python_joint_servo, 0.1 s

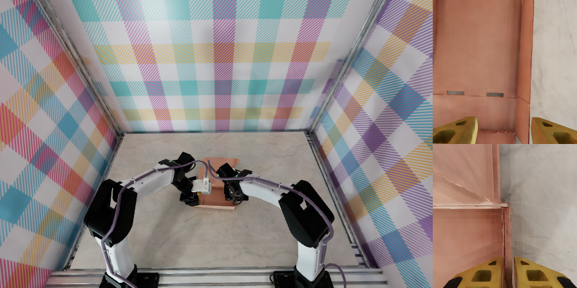R joints 38 110 72 -39 11 41, 325 -90 35, 26 -3 -96, -7 -100 1, 6. L joints -26 109 74 -46 26 62, 305 74 64, -8 -44 -89, -100 3 8, 39. Camera -56 -8 860, 64 0 -77, -1 -100 -1
right.servo_j([0.671, 1.929, 1.250, -0.685, 0.190, 0.724])
right.gripper.move(0.006)
left.servo_j([-0.459, 1.906, 1.294, -0.806, 0.446, 1.091])
left.gripper.move(0.039)

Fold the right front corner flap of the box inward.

right.servo_j([0.668, 1.948, 1.247, -0.673, 0.168, 0.729])
right.gripper.move(0.000)
left.servo_j([-0.528, 1.826, 1.293, -0.885, 0.251, 1.107])
left.gripper.move(0.040)
